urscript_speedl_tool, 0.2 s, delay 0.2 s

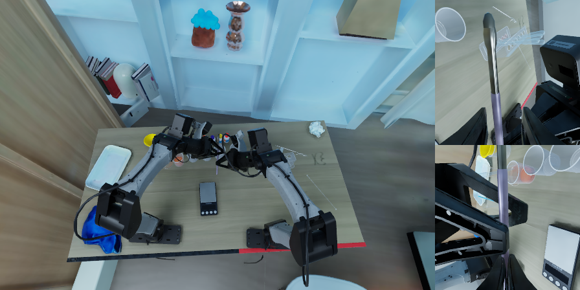R 15 792 343, -83 54 12, 56 82 11, 5. L 9 786 385, 85 53 6, 53 -83 -18, 32. Camera 987, 1 88 47, 100 -1 0

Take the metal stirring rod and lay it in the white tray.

speedl(in_tool([0.000, 0.000, 0.000, 0.00, 0.00, 0.00]), a=5) # right
rq_move(255) # right
speedl(in_tool([0.000, 0.000, 0.000, -0.01, -0.02, -0.01]), a=5) # left
rq_move(255) # left
